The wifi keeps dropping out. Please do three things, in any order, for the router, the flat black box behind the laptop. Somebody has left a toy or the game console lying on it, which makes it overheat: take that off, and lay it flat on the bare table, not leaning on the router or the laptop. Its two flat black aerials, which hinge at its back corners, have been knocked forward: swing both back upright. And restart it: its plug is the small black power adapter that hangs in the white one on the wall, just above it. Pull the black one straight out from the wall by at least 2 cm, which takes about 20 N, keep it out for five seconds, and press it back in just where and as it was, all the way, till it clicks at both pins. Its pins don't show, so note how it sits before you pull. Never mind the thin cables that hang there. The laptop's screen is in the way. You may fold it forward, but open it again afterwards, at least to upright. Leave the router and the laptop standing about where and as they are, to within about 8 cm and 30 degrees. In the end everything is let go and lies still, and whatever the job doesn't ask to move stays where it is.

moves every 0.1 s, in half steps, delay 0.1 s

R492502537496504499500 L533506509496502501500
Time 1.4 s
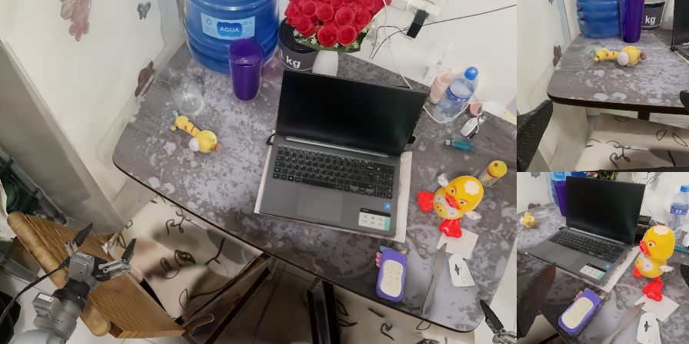C564 R616723301468528590594501533101e601738161 L424757341530527591595501469101e405769187

R485502571492508500500 L566512518495504503500
R466502604487508499500e577452544 L607514529493508504500e446494553
R465504618483512498500e594430561 L626518533489508505500e434496578
R457514627479510497500 L643522534487512507500
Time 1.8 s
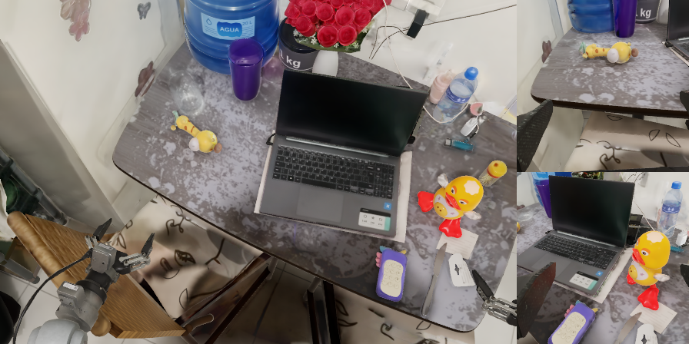C564 R614723317476534591597504525101e611733168 L436760346530533590595501468101e399769195

R458508632481510496500 L647518535489512505500
R460510634481512496500 L647520535489512507500e405458671
R466512633481514496500 L647524533487514507500e433460693
R468510634481514498500 L643526536488512509500
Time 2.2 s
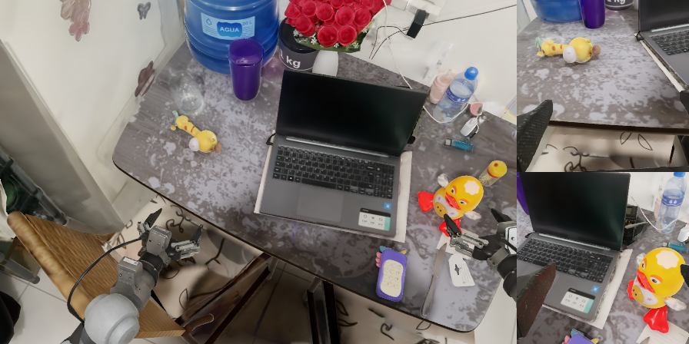C564 R607724344485546587599505514101e631716191 L464765353533542584593500463101e384765223

R469508636481514498500 L640524540490510508500
R471510638487518499500 L644520540489512507500e540486690
R482510584494512501500 L587510524495508505500e520474618
R486504530 L529498512
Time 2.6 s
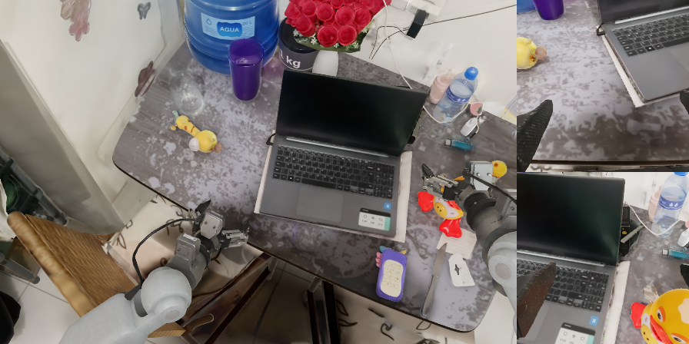C564 R601726369495555584600505503101e640708221 L489770360537550578590501457101e385762257

R511494502498500498500
R506498501493498497500e500472500 Le481466517
R494498555485504497500e493418569 L551510517494502501500e529490565
R482498611479512499500e477374634 L602520535489506507500
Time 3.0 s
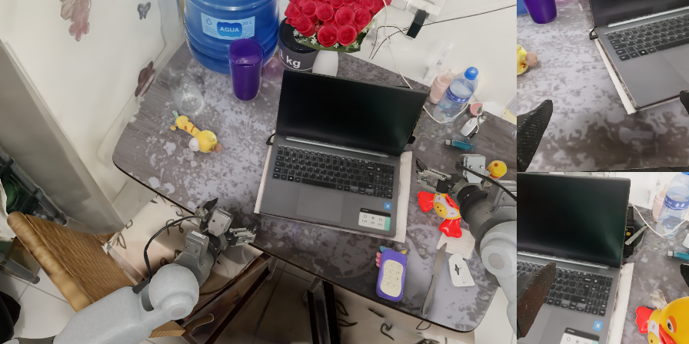C564 R599727372494557582600506503101e638702233 L493771362536552578590502457101e390759268

R477494655476518495500e451338683 L642522538486510503500
R489488679475524489500e420324700 L634522542489508505500
R502480676479526486500e393346690 L631526545489506507500e603466614
R509482652484524491500 L630526543487506507500e607460603
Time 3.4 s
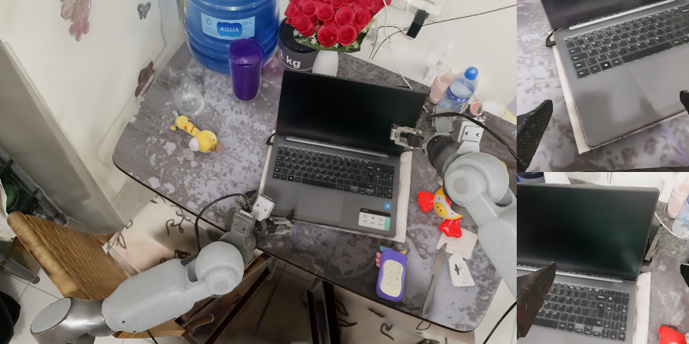C564 R590729397500568573600505495101e630685258 L518775368539559571587500451101e407761286

R511494633485522495500 L627524543488506509500
R505496614487518495500 L600530537491504506500
R508490599490516494500e369444593 L576538530493502504500e562464548
R519482557497512497500e412448544 L535550519e519462531
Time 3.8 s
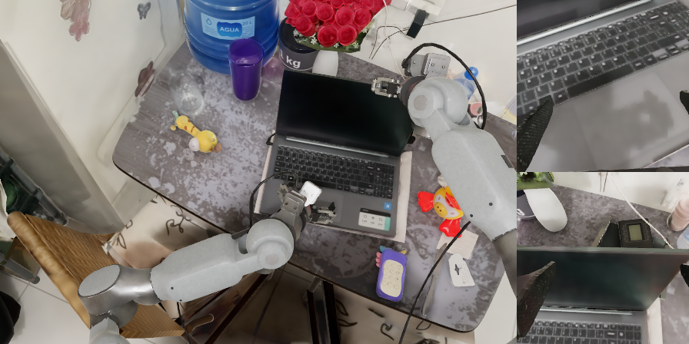C564 R585731422508577564599503484101e608674284 L542780374540565564585499447101e426757300

R540470522502508491500 L509550512
R540472503503506495500 L495536505
R520480500 L493518504e493490504
R516480500 L495504503e494488508
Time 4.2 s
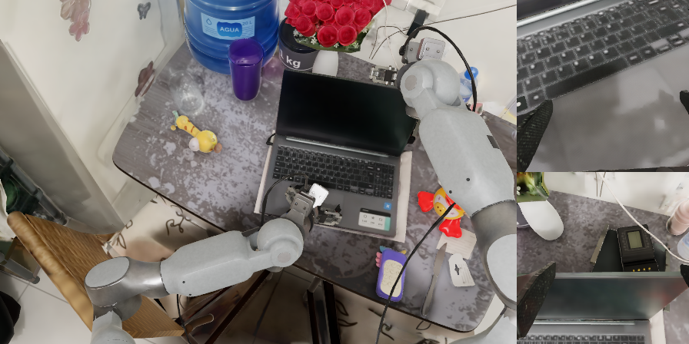C564 R586730427511577562598501481101e599669290 L546787376540567563585500447101e429753303

R516480500 L493502504
R510484500 L493502504
R506490499 L495500503
R504496499
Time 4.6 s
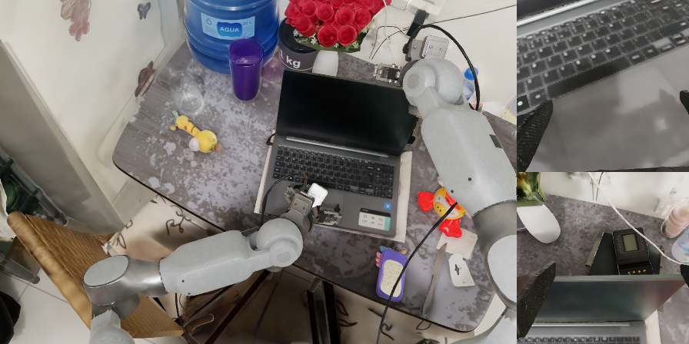C564 R588728427513577563598500480101e598668289 L545788376539567563585500447101e428752304

hold
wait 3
R503524516 L500510500
R507548533 L500520500
R513578548 L500524500e491474514
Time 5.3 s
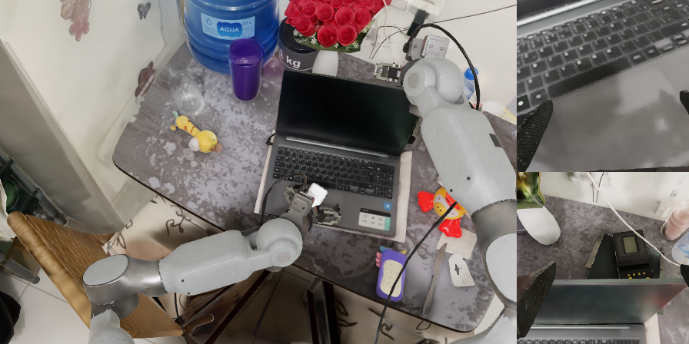C564 R588730429513577563598500480101e597670291 L545788376539566564585500447101e428751304

R517588556500504500500 L498524500e490462519
R518576543 L497514505
R515560529 L498514502
R509534502 L500512500e497472513
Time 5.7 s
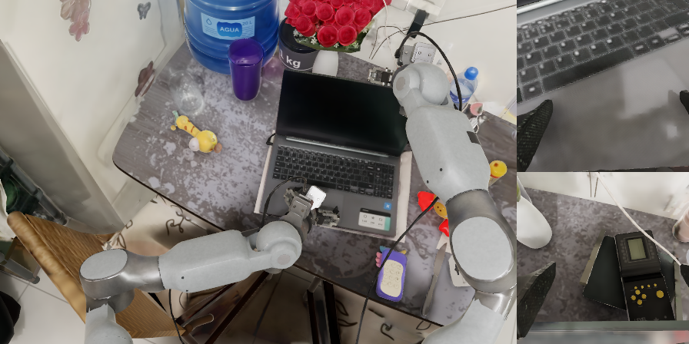C564 R590745438513577563598500480101e592678298 L545792376539567563585500448101e426747306

R500524480 L500510500e496466517
R493508461e528468471 L498508500
R489504449e531462464 L498510500
R484502428 L498510498
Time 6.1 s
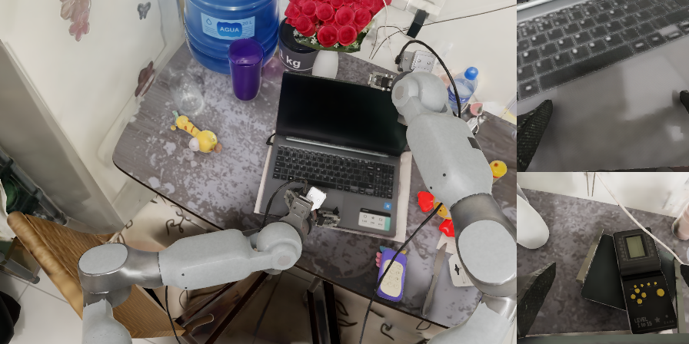C564 R590746435514575564598501478101e596677295 L545793376540566564585500448101e426743308

R480500410498500498500 L498508498e498476511
R473504387502498500500 L491486496e490464512
R465508371506498499500 L484464491
R459526362506496499500 L460450478
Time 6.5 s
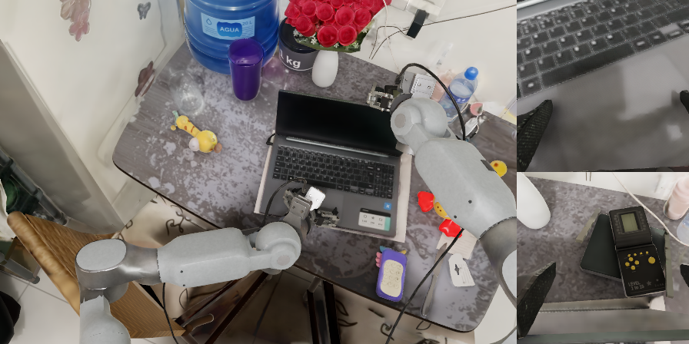C564 R588744418515574566597500477101e607670283 L544792376539567563585500448101e424739309

R455538363505496497500e574516420 L441448464
R459560370508496498500e567534434 L410448446
R456572379508496500500 L397440433e388458459
R463594389506496499500 L391438434e384452448
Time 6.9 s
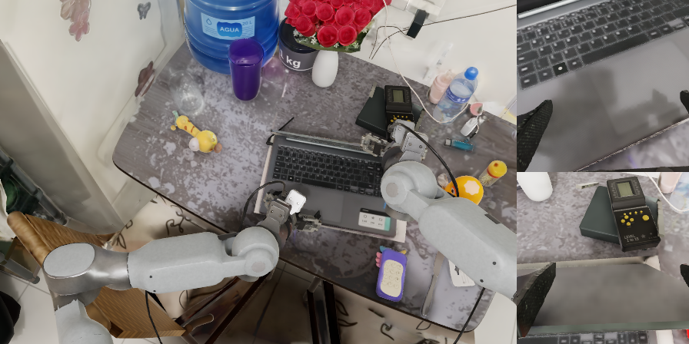C564 R582750394517568572597500477101e620673268 L529783368538567563586500448101e410734305

R468604401508496498500 L392442438504502499500
R477600423506498499500 L410460455508500498500
R482590438 L429474469509498496500
R491550469 L465490481
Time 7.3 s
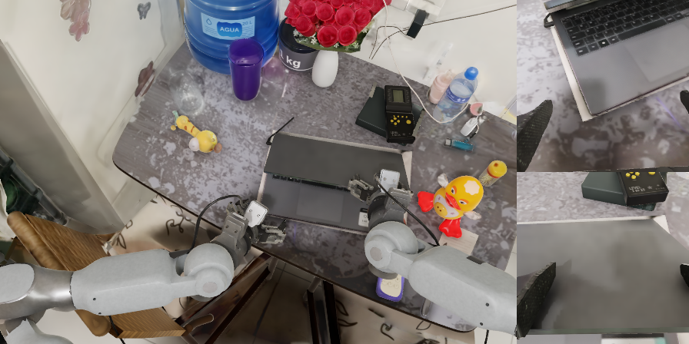C564 R577767378517562576598500479101e626679264 L508773359538564566586501449101e390727294

R497522486e506516501 L490500490
Re506512499 L503500497
hold
hold
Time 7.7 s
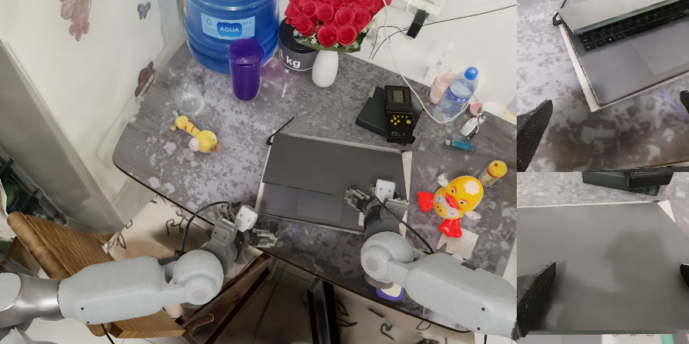C564 R577771375517563576598500479101e626681265 L505772357539563567586501449101e385726289

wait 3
R510480516 L470494494504498499500
R516460535502500500500 L440488487507496496500
R533444573508504498500 L403484479511492493500
R544446595508506498500 L385480472515492493500
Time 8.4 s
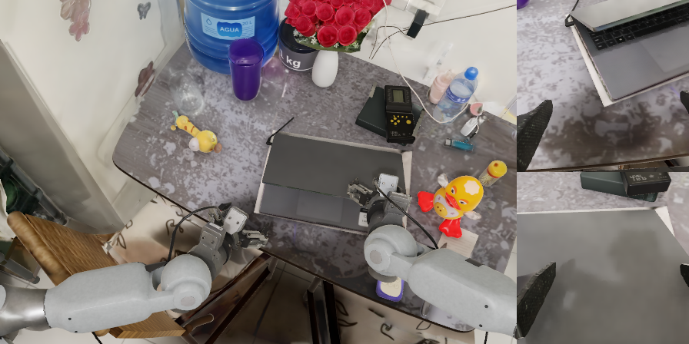C564 R579768379517563575598500479101e626681265 L497770357539559570587501451101e379724281

R552454611510510498500 L370482468515490495500
R557462618510512498500 L365482465515490495500
R549472600508510498500 L363482465515490493500
R543474581508508498500e481512533 L361484465513490493500
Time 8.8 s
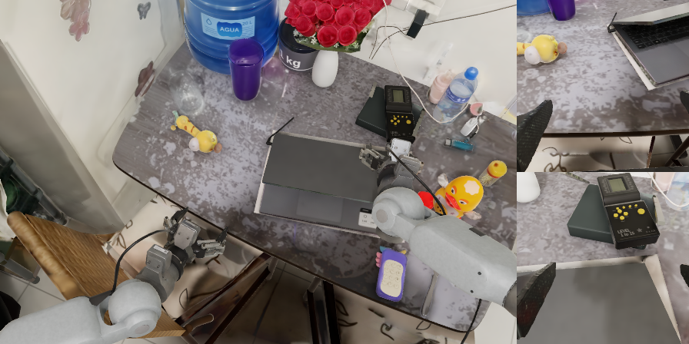C564 R588760399522559578596500473101e621679272 L472765352537548580590502457101e364714251

R522486544e492512518 L362484467513488493500
R506494519 L360484470515488495500
R497496505 L362486469515488495500
R497496505 L360490472513488495500e532402413
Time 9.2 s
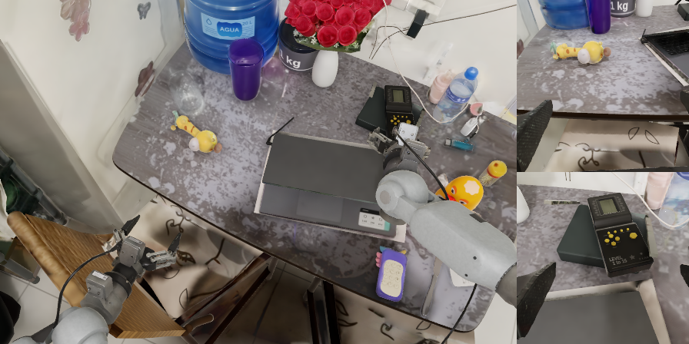C564 R592759406525557578595500470101e619680276 L445759346535535587593501462101e362697220

R497496505 L384492477509490496500e529418446
R497496503 L404498483506492499500
R498496502 L447498491504494499500
L475506497
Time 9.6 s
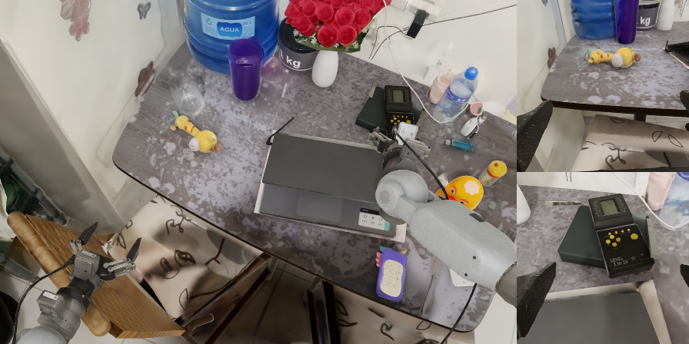C564 R592758407524557578595500470101e619680276 L425756342531527591595501468101e367684208

hold
hold
hold
hold
R510512500498508500478
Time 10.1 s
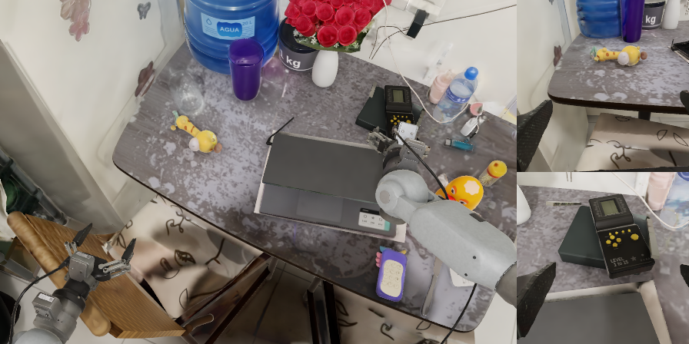C564 R592758407524557578596500470101e619681276 L424757341530527591595501469101e367683207

R520524498496516501478
R526532496496522501461
R528532496497522503474
R526532498497522503462
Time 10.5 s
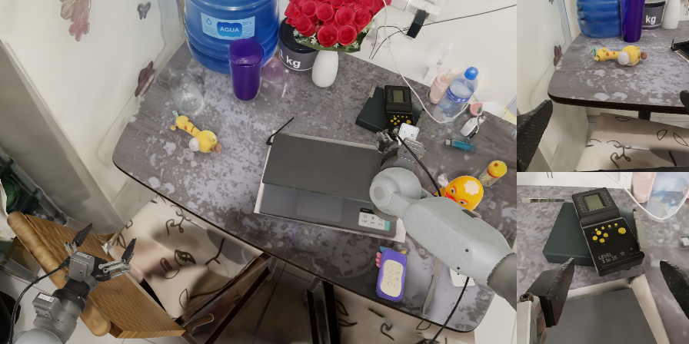C564 R595762406532559574592500460068e616682279 L424757341530527591595501469101e367683208

R528532498498522500474
R529536502498522500461
R531542503496522501474
R539548520496516501478
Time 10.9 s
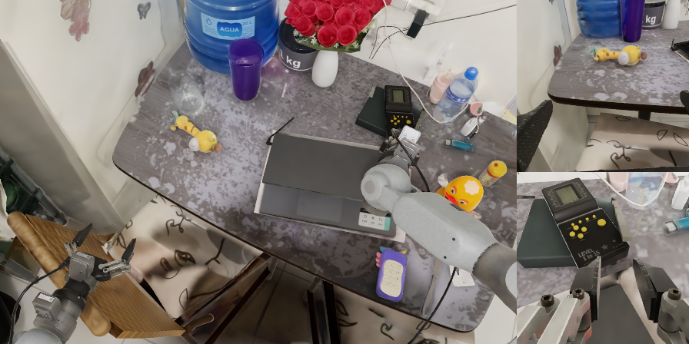C564 R601769406543561567585500447024e613684285 L424757341530527591595501469101e367683208

R543554536498510500490
R542534534500508500495
R531512528
R523470532
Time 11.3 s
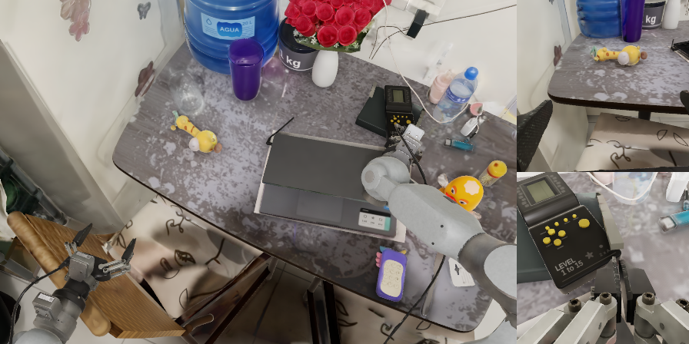C564 R608776412547561564581500441006e609689290 L424757341530527591595501469101e367683208

R522446534502500500500
R527428547509500496500
R529428555512502491500
R533440558512502491500
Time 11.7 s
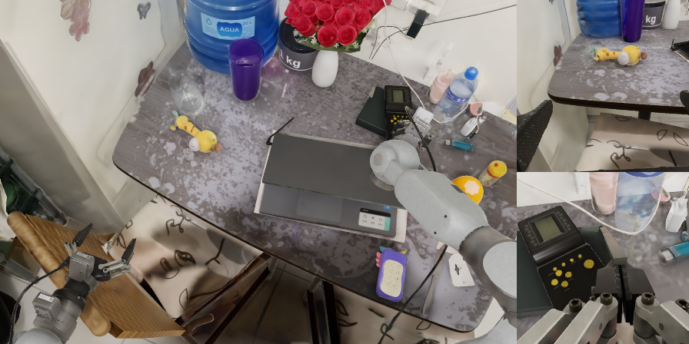C564 R612766420548558566581500441006e607688291 L424757341530527591595501469101e367683208

R538444561514500491500e483514516
R549456565514502491500e482524520
R548470567512502491500
R539480557508502492500
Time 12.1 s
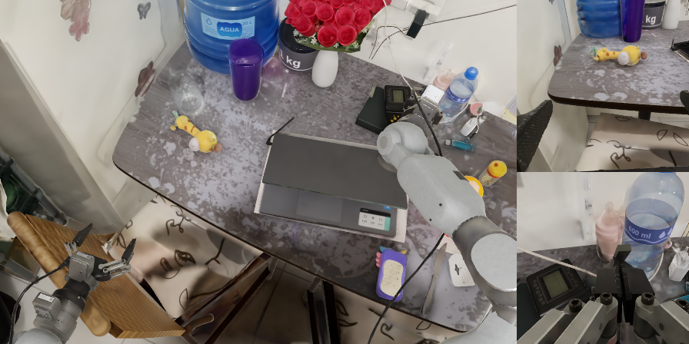C564 R619756433551548571581500442006e603690295 L424757341530527591595501469101e367683208

R538488543507502494500
R529494530
R523496521
R499486494
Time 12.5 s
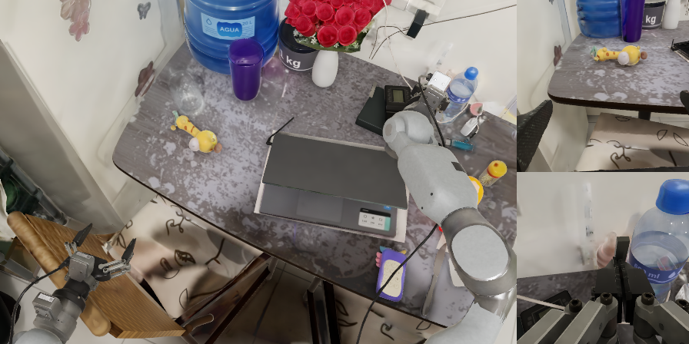C564 R624753442552544573581500442006e598693299 L424757341530527591595501469101e367683208

R478480468
R446490461498496502500
R422504462495492503500
R391528471489488505500
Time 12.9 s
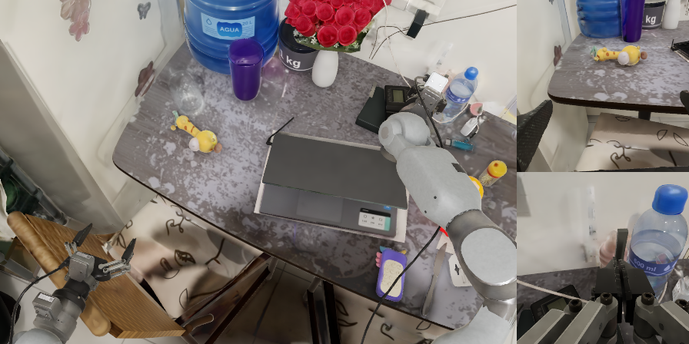C564 R618750437552545573582500442006e600690297 L424757341530527591595501469101e367683208

R374542479487486507500
R363550483488484509500e486512511
R365550483488482509500e485516514
R382550485487484507500
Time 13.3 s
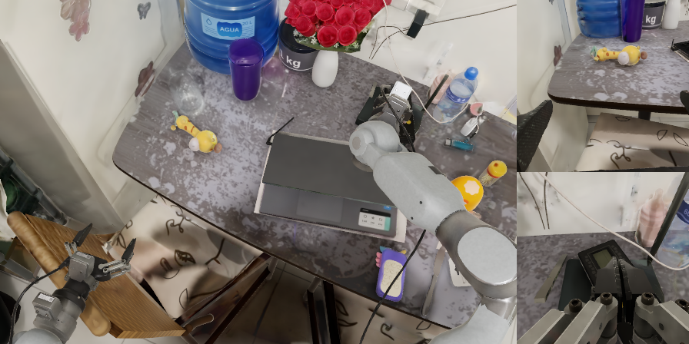C564 R594757433543552574587500450006e598689298 L424757341530527591595501469101e367683208

R397546488489488505500
R441544509493492504500
R477548526497496503500
R514536536
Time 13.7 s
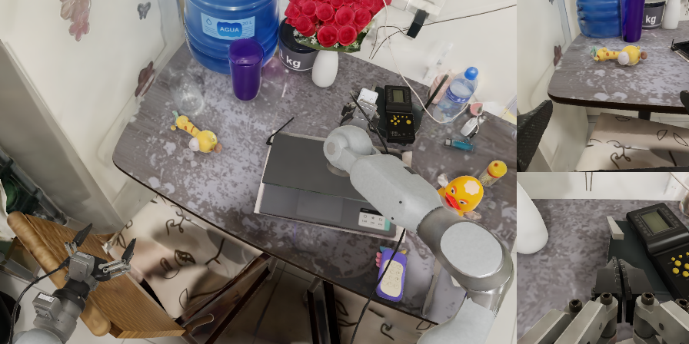C564 R577766434534558574591500458006e593692302 L424757341530527591595501469101e367683208

R525528539
R530490541505502497500
R534462542509502494500
R533444548513500493500
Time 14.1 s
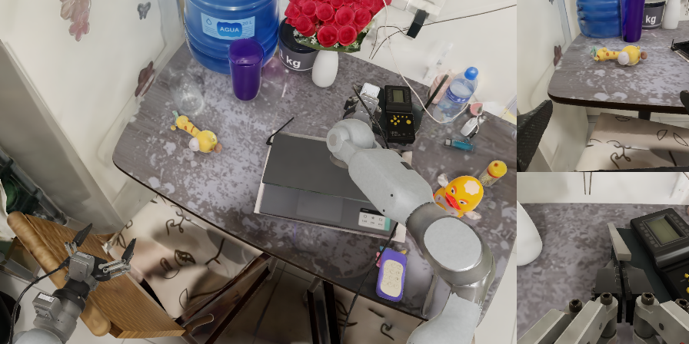C564 R580768441535557575591500458006e589696305 L424757341530527591595501469101e367683208

R539440555515500495500
R546448561515502495500
R551458564513504493500
R548476559511504493500
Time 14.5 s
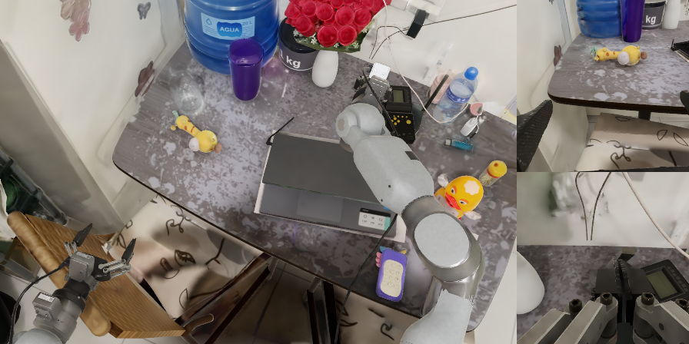C564 R586756453536548580591501459006e584697307 L424757341530527591595501469101e367683208

R546482551509502494500e457548518
R541492538505502497500
R533496529
R520496516
